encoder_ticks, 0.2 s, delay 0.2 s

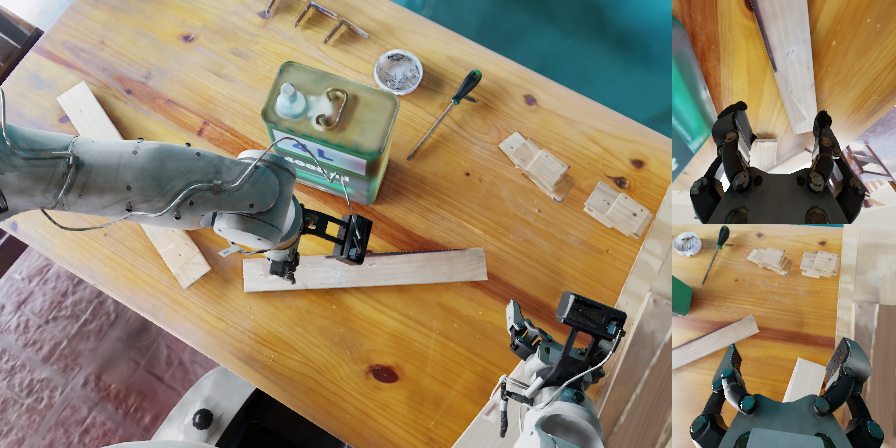R joints -90 -75 90 -126 -73 1 63, 452 -233 132, 79 15 -59, 16 -99 -3, 120. L joints 10 -45 4 -106 20 -10 -68, 360 145 60, 3 -12 -99, -95 -30 1, 82. Camera 242 2 878, 22 13 -97, 50 -86 0
1024,1200,3072,615,1214,2062,2762,120,2166,1534,2094,844,2274,1934,1270,82

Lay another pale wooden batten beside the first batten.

1024,1200,3072,615,1214,2062,2762,120,2153,1673,2110,790,2319,1771,1315,83
